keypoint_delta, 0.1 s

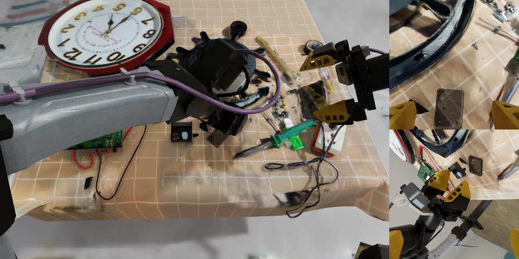R 229 357 287, -80 59 11, 43 69 -59, 89. L 70 464 301, 40 84 37, 80 -13 -58, 60. Camera 550, 0 87 49, 100 0 0

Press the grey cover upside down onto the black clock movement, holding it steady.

R499496498501498498496494503 L511499501477521480475506494
